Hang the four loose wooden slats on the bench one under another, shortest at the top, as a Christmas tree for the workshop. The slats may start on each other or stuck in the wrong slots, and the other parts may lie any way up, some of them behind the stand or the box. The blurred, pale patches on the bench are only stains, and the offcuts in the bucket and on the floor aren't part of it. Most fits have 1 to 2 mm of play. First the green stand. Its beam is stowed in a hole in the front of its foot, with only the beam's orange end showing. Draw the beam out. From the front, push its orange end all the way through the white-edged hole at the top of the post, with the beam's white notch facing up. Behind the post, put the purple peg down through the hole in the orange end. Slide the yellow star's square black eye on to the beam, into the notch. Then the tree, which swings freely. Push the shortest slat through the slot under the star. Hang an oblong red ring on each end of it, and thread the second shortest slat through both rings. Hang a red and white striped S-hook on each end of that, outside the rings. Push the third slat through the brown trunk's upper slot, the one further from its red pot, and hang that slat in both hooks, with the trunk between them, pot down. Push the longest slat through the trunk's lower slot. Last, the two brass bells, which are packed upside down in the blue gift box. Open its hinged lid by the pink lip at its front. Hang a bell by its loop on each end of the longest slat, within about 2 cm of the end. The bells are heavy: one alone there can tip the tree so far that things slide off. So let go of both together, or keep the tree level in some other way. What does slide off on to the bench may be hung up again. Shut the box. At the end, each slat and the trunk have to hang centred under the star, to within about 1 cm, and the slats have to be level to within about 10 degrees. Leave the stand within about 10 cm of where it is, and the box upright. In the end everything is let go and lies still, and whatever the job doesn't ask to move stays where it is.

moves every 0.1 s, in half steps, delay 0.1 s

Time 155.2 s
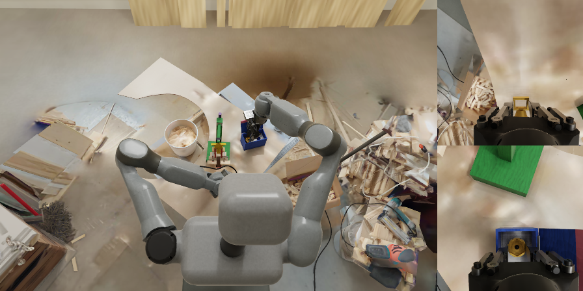C562 R539809428485599497471498596031e593693359 L523812370530590531433497574027e418717359

L501496502
L501496502
L501496502
L500496500
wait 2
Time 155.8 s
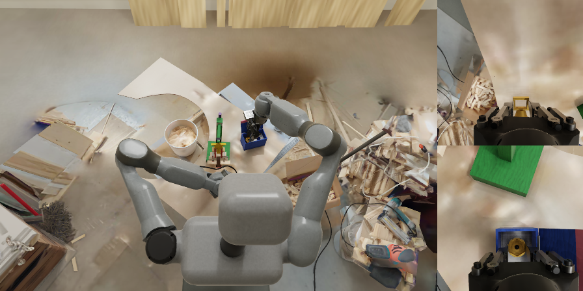C562 R539809428485599497471498596031e593693358 L523812369530590531433497574027e416716357

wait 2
R500484500 L458482496477472501490
R502468499 L415464493456446500490
R500450500 L400448505452436499490
R500440500 L399450504450436500490
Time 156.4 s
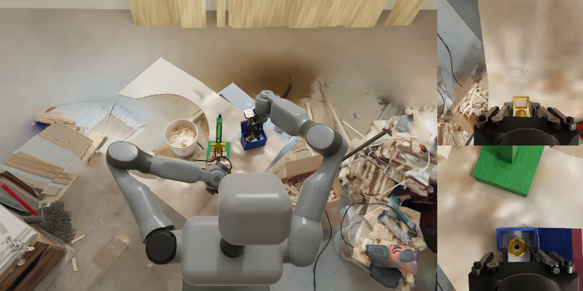C562 R540802427486599497471499596031e593690357 L506806366522597510411515543027e405712349

R498426501 L397450511452436499490
R498416501 L397450514453434497490
R509422489501498502490 L393452527454432492490
R522434476500496503490 L391456532454434489490
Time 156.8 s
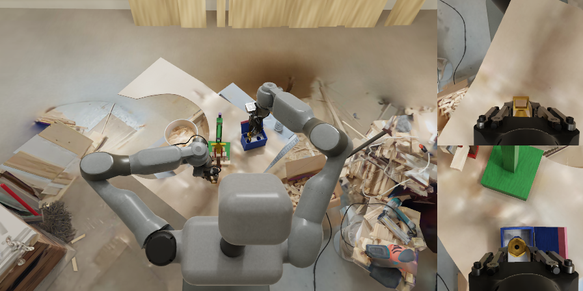C562 R541790426486599497470499596031e596685353 L488797367524596489403525499027e392709337

R541472450498492504490 L404468544452434486490
R556500432497488505490 L425476550451434481490
R563544419495486507490 L456496560448438478490
R557568421498486507490 L483512564444442477490
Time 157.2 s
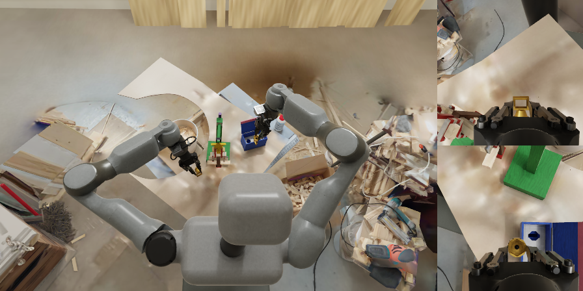C562 R550789415483598494462499593031e606682346 L474791374546584471419527448027e386712329

R542586431500490506490 L506528566441446476490
R529588447500492506490 L514534569441446474490
R518574469498496504490 L517538570441448474490e541548555
R517560483 L515540571441448474490e541556549
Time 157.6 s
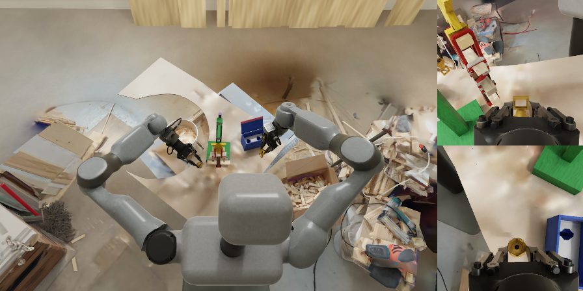C562 R557805404481598493456498590031e615686342 L478795386574556462448511415027e390719337

R516538500 L504530546464468486490
R519528505 L493522516489490499490
R524518514 L498502504
R526512515
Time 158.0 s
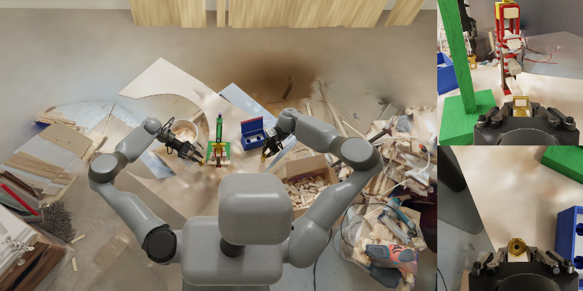C562 R560810405480598492456498590031e617690343 L479798391582546465460500408027e394724341

R527512514
R526514512
R526516512
R530522511 Le505488506
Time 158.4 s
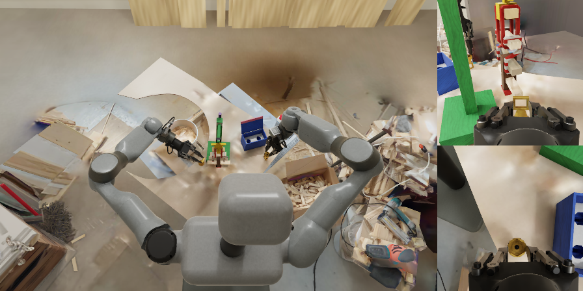C562 R564811408479598493456497590031e618691343 L479798391582546465460500408027e394723341

R530530508 Le505486506
R532538507
R500500500500500500490
R500500500
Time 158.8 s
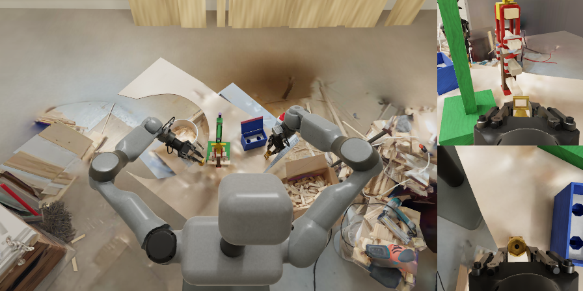C562 R567812410480598494457497590031e618692343 L479798391581546465460500408027e395722342

R495500494
hold
hold
hold
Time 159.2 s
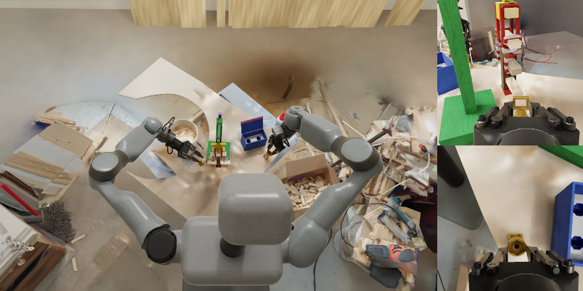C562 R566812409479598493456497590031e618693343 L479798391582546465461500408027e395722342

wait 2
R499500498490500519490
R500500497480502538490
R513510503478506539490
R513516503481506537490
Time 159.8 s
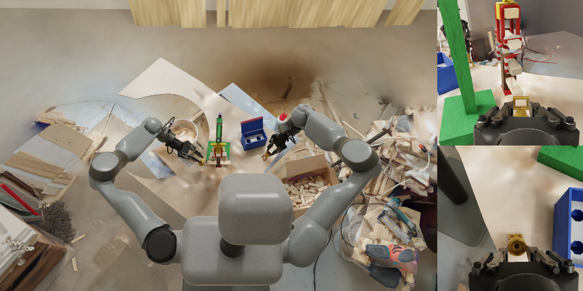C562 R566812409460590483456498590031e620700344 L479798391582546465461500408027e395722342

R507520502486504527490
R509522505491504518490
R507518505495502509490
R507516505
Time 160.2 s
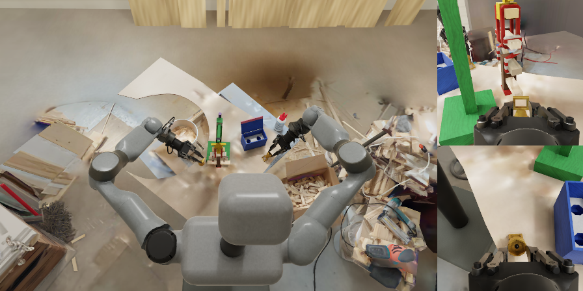C562 R567815409447582477458498591031e621709346 L479798391582546465461500408027e395722342

R508518504
R507520502
R507520502
R504520502
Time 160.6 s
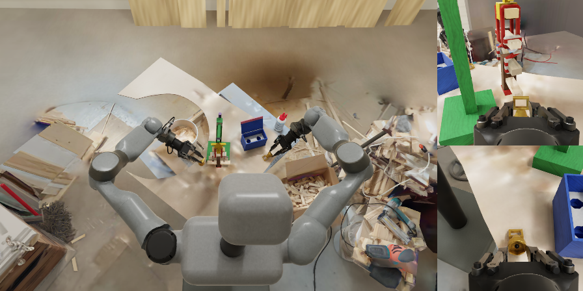C562 R569818410447582478458498591031e621711347 L479798391582546465461500408027e395722342

R502514499
R499508498
R497504497
R497504497
